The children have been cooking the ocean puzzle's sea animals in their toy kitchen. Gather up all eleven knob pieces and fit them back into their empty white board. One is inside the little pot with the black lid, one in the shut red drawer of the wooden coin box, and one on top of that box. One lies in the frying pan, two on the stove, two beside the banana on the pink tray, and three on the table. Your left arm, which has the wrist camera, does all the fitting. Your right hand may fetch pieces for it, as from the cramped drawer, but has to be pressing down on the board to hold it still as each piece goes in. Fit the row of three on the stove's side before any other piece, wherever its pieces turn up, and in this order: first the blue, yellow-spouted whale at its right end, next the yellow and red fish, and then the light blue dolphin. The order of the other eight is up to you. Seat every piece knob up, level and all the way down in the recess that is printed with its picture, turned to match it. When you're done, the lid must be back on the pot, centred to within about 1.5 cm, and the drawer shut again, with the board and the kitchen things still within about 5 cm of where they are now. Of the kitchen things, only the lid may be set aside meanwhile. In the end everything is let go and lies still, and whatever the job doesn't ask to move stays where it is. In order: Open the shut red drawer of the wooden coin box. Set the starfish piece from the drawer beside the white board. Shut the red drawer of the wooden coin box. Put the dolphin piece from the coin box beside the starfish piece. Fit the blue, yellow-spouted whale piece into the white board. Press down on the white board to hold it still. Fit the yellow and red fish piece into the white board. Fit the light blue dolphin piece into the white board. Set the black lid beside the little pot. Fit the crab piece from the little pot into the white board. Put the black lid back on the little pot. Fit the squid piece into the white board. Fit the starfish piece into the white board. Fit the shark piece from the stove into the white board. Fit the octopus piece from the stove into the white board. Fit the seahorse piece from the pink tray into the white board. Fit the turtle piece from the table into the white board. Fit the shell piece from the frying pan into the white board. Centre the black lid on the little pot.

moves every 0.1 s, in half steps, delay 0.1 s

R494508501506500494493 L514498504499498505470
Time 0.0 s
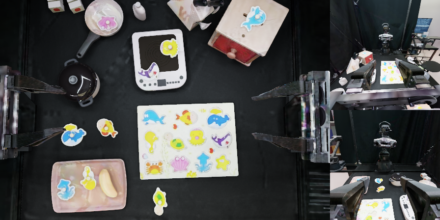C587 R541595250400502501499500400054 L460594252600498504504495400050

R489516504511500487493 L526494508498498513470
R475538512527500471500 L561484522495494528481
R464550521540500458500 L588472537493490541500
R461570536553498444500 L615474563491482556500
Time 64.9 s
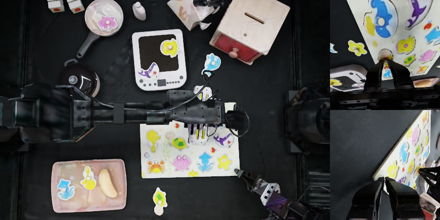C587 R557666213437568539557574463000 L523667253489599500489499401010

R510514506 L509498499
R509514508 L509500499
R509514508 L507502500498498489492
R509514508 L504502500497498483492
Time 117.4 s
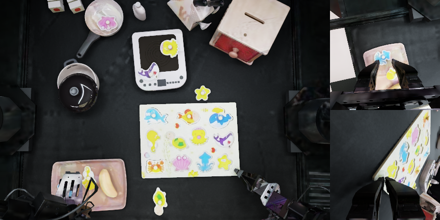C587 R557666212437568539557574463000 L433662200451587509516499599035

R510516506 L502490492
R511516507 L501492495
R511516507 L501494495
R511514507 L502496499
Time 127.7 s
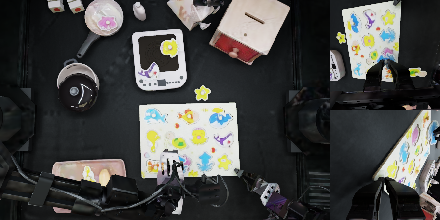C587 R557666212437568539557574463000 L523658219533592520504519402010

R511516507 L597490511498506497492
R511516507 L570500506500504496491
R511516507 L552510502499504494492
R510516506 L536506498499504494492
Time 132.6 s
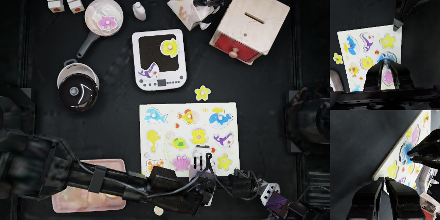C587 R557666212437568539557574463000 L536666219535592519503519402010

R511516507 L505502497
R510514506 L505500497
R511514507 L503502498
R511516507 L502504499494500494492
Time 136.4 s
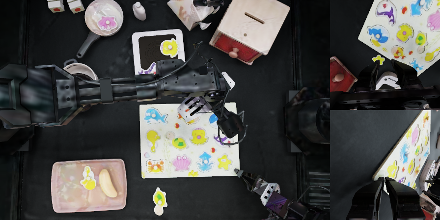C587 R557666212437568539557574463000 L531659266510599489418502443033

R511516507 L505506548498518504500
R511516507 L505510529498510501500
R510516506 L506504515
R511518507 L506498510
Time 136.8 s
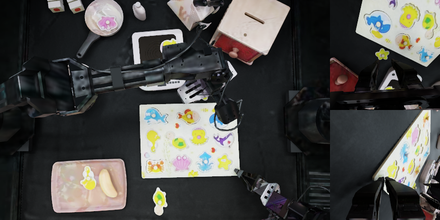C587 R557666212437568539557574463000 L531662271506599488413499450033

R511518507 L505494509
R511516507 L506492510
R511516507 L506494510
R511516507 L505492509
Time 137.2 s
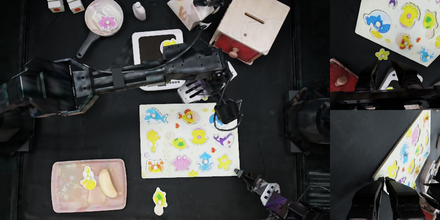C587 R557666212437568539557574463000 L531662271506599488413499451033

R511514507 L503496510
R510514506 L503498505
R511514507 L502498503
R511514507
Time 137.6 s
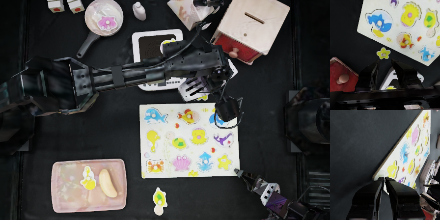C587 R557666212437568539557574463000 L532661272507599487413500450033

R511514507
R511512507
R511512507 L503506498
R511512507 L507514496
R511512507 L508524493
R510512506 L509528492
R511514507 L508528491
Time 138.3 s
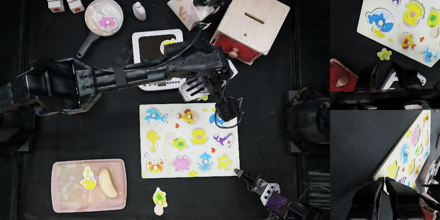C587 R557666212437568539557574463000 L533664272507599487413500450033

R511514507 L506526490
R511514507 L503520489
R511516507 L503516489
R511516507 L497516488
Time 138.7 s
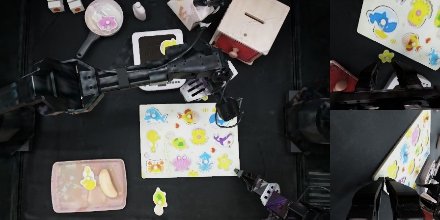C587 R557666212437568539557574463000 L534667272508599488413501450033

R511516507 L497516488
R511518507 L496512489
R511516507 L495512487
R511516507 L495512487
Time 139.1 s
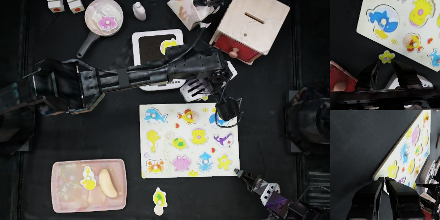C587 R557666212437568539557574463000 L534668272508599488413501450033

R510516506 L496508486
R510516506 L496508486
R511518507 L496508489
R511518507 L497506490
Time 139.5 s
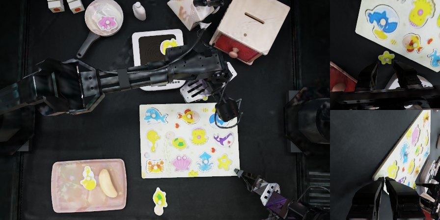C587 R557666212437568539557574463000 L534669271507599488413500450033

R511516507 L498502497
R510514506
R510514506 L503496501
R511514507
R511514507
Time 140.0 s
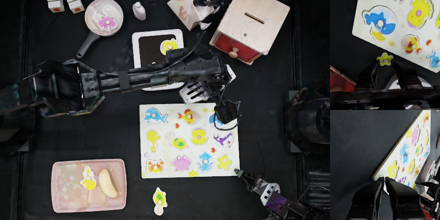C587 R557666212437568539557574463000 L533669271507599487413500451033

R511514507 L503498501
R510512506 L503496501
R511512507
R511512507
R511514507
R511514507
R511514507
R511514507
R511514507
R511514507
R511514507
R511514507 L500498500500500500468
R511516507 L500498500500500500468
R511516507 L500498500500500500480
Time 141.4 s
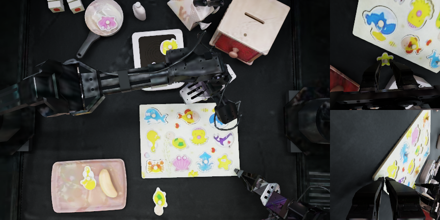C587 R557666212437568539557574463000 L534669271507599487413500451009

R511516507 L498500501500500500492
R511514507 L498498501500500500492
R511516507 L500496500500500500492
R510516506 L498484501500498500492
R511516507 L499476503500494500492
R511516507 L502462508500472500492
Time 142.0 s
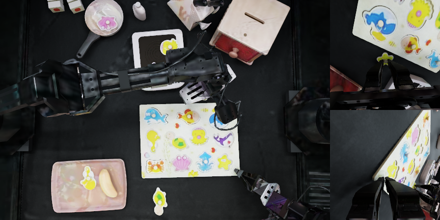C587 R557666212437568539557574463000 L533669271506599487414499449009

R510516506 L506448515502452499492
R510516506 L507458528502440496492
R511516507 L509464539503438494492
R511516507 L506488538504448495492
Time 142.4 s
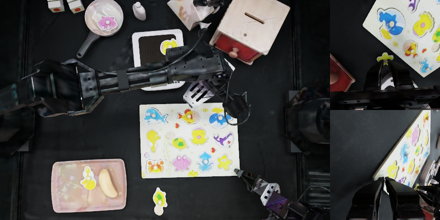C587 R557666212437568539557574463000 L534665272509599490435498424009

R510516506 L499510535502458496492
R511516507 L499514526501476497492
R511516507 L499510519501488497492
R511516507 L497502515
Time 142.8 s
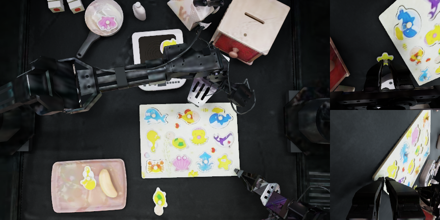C587 R557666212437568539557574463000 L535668275512599492449499414009

R511516507 L496502514
R511516507 L498500513
R510516506 L496498514
R511516507 L496500514
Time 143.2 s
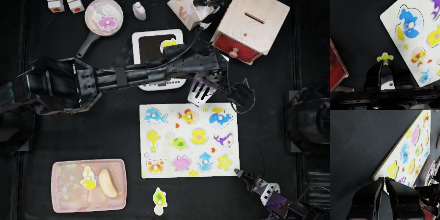C587 R557666212437568539557574463000 L535669275512599492449499414009

R511518507 L496498514
R511516507 L496498514
R511516507 L496500514
R511516507 L496498514
R511516507 L496498514
R511516507 L496498514
R511516507 L495500512
R511516507 L496498509
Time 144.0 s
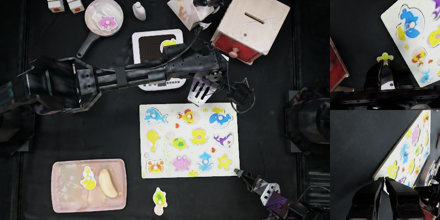C587 R557666212437568539557574463000 L535669276513599492450500414009

R511516507 L497498506
R511514507
R511516507
R511516507
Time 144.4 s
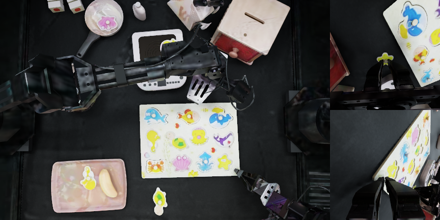C587 R557666212437568539557574463000 L534669277512599492450499413009

R511516507
R511514507 L501496497500502500526
R511514507 L501496497500502500526
R511516507 L501484497499502498520
R511516507 L503472498499504498500
R511514507 L502464499484524488500
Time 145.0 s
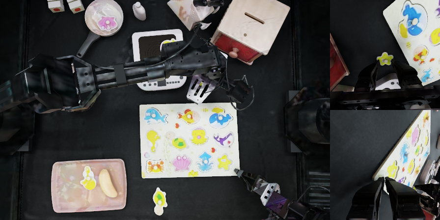C587 R557666212437568539557574463000 L534668276512599491448498415034

R511514507 L503458501470544476500
R510514506 L501462509462554466500
R511514507 L497468515460554463500
R511514507 L497478511466544464500
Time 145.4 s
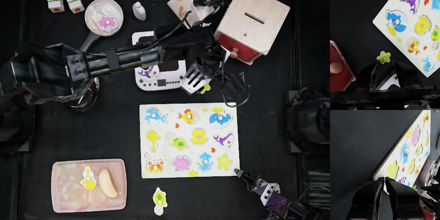C587 R557666212437568539557574463000 L533663279522591466423495437034

R511514507 L498484504470536469500
R511514507 L499490498480526477500
R511514507 L499496498484518484500
R511514507 L499502494491510492500
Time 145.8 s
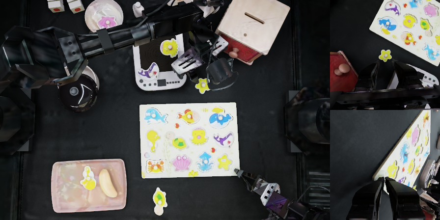C587 R557666212437568539557574463000 L533661280528584454414500449034

R511514507 L499506494494504497500
R511514507 L499508491
R511514507 L500508493
R511514507 L500506493
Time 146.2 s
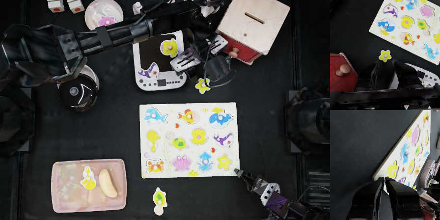C587 R557666212437568539557574463000 L532661280528583452414500450034

R511514507 L501506495
R511514507 L500508496
R511514507 L500506496
R511514507 L501508497
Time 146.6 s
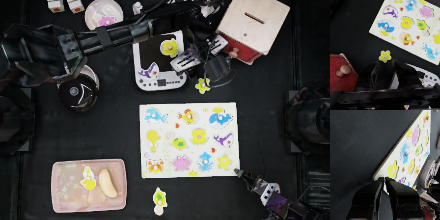C587 R557666212437568539557574463000 L533661280529582451413500450034

R511514507 L501508497
R511514507 L499508498
R510514506
R511514507
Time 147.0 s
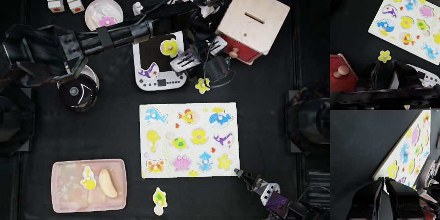C587 R557666212437568539557574463000 L532662280528582451413500450034

R511514507
R511514507
R511514507
R511514507
R511514507 L504504495
R511514507 L507512492
R511514507 L509518488
R511516507 L510520485
R510514506 L511520480
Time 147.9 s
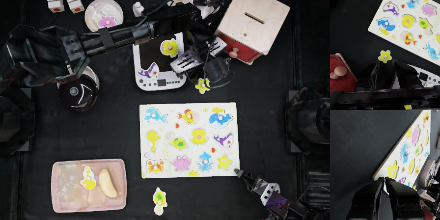C587 R557666212437568539557574463000 L533665280528582451414499449034

R511514507 L511518480
R511516507 L510512481
R511516507 L509510483
R511516507 L506506487
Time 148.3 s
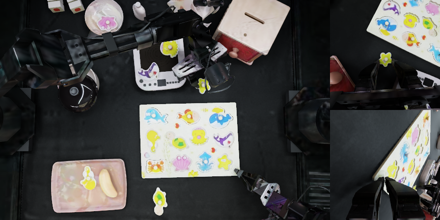C587 R557666212437568539557574463000 L534668278528582451414499450034

R511516507 L504504491
R511516507 L504500491
R511516507 L504498491
R511516507 L504498491
R511516507 L504498491
R511516507 L503498494
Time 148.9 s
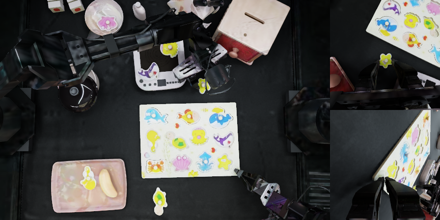C587 R557666212437568539557574463000 L535668277528582451413499450034

R511516507
R511516507
R511516507
R511516507
R511516507 L499500503502500499467
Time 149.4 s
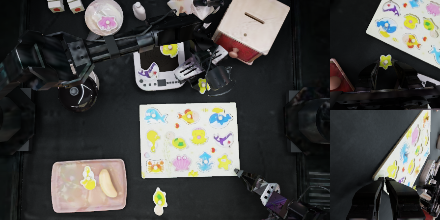C587 R557666212437568539557574463000 L535668276528582451413500450034

R511516507 L500500500502500499467
R511516507 L499502498501500502480
R511516507 L498500501501500502491
R511516507 L497500499501500502491
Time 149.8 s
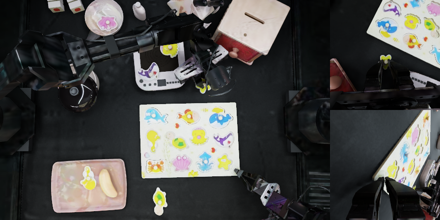C587 R557666212437568539557574463000 L535668276528582451413500450010

R511516507 L498502501501500502491
R511516507
R510516506
R511518507 L500498500
R511516507 L500496500
R511516507 L500486500
R510516506 L501474497
R511516507 L505456485501494502491
